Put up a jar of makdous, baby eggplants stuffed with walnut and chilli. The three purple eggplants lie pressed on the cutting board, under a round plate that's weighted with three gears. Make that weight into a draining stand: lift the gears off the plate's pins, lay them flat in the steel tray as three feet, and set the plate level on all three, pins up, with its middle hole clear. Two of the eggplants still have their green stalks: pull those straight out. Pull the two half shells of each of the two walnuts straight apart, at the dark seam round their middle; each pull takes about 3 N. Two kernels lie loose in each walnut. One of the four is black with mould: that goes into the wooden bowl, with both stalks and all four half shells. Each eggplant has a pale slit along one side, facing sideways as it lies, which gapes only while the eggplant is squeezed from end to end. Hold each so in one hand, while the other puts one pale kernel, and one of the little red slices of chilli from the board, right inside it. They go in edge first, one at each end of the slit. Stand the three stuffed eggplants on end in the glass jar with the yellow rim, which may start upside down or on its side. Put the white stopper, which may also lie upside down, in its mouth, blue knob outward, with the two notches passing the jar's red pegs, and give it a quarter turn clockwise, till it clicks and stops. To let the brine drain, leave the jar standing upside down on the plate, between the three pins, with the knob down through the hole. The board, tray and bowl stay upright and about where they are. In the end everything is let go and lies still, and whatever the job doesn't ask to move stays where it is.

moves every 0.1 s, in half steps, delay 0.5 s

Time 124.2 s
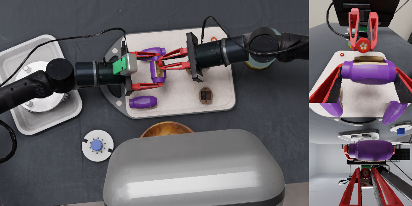C579 R504721315408538490511501401015 L505732313598517510511499401067

R500500500500500500508
hold
hold
hold
hold
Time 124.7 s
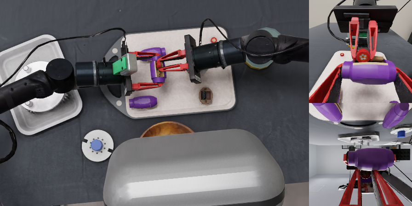C579 R503724314408538490511501401017 L505732313598517510511499401067

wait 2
R516484500508496499500 L496506500482496514490
R532468499518494498500 L492512501463492526490
R543484496553478491500 L488504503463488532490
R546506499584464484500 L483506508464486535490
R541516492592456483500 L483506506464482537490
R539516488590450485500 L483508504460478540490
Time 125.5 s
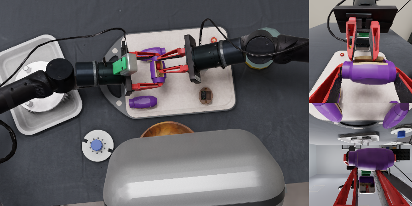C579 R503724314408538490511501401024 L505733313598520510511496401067

R539518488586446484504 L484510502455468546490
R541518488586444482500 L485512505448460553490
R539518488582440482500 L492510503450450559490
R539518488580436482500 L494510503453442564490
R537518488576432480500 L496510500461438564490
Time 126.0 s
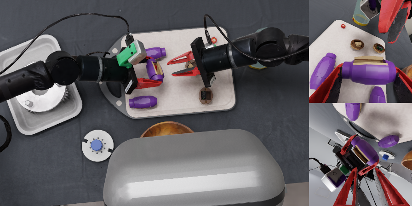C579 R510724311414550491535547419024 L503737313587549509528465411067

R537516488572430479500 L498512502470434563490
R535516487570426481505 L502514502480444554490
R537518488568424481505 L506514501487454545490
R538518486562422478500 L506526501495472528490
R538518486559418478500 L508540501499486514490
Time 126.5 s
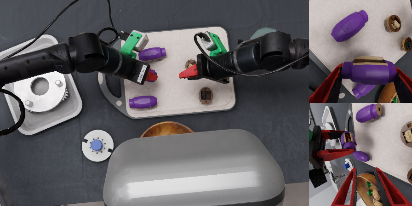C579 R520731307429570494569572511027 L494743313541591504586462465067

R531516487550422479500 L505548492497492506490
R527514487544428480500 L501546494
R515522489525454486500 L502526496498500500525
R505528492511478493500 L502512498500500500525
R503530494504492498500 L502502500500500500521
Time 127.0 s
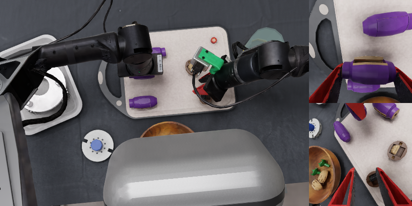C579 R530737303446584497540529587031 L493747314502600501600498508067

R502526496
R502516500
R502508502
hold
hold
